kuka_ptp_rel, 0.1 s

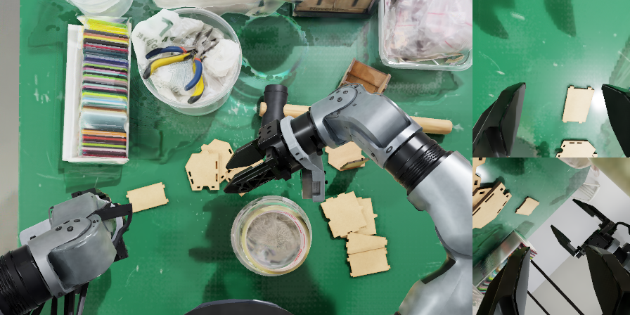R joints -111 -53 94 16 -78 -41 -60, 246 17 96, -36 81 -45, -71 7 70, 42. L joints -157 78 -126 -38 95 -77 31, 185 186 54, 3 9 -100, 94 33 6, 63. Camera 162 12 742, 16 0 -99, -2 -100 0

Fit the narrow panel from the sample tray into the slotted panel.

R: PTP_REL {A1 -1.63, A2 3.06, A3 0.16, A4 0.34, A5 -2.77, A6 1.16, A7 1.15}
R: GRIP(43.5)
L: GRIP(64.0)
